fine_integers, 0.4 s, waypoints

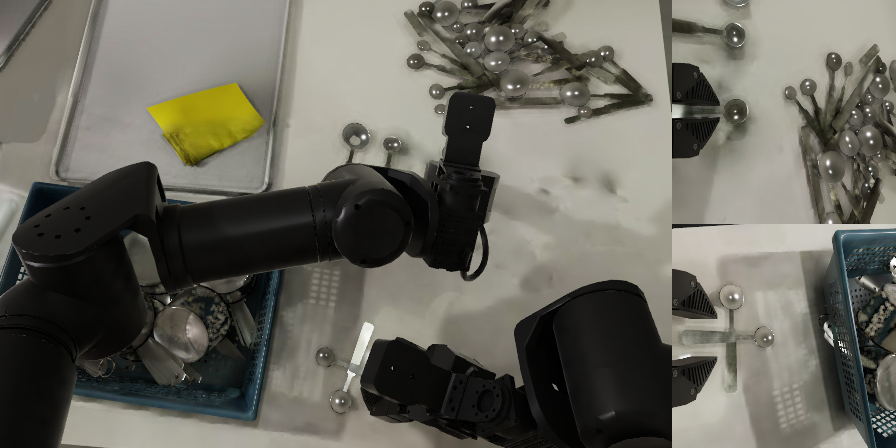R 220 -10 25, 14 45 -88, 96 -28 1, 37. L 500 -91 28, 53 -6 -84, -13 -99 0, 11. Camera 154 39 782, 33 3 -95, 8 -100 0
21999,-1014,2495,-22382,-16883,-5655,3672,50007,-9080,2799,29806,-1902,8705,1114

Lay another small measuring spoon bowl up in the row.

22001,-1049,1726,-22333,-16831,-5600,0,49775,-9127,2099,29818,-1899,8586,2890
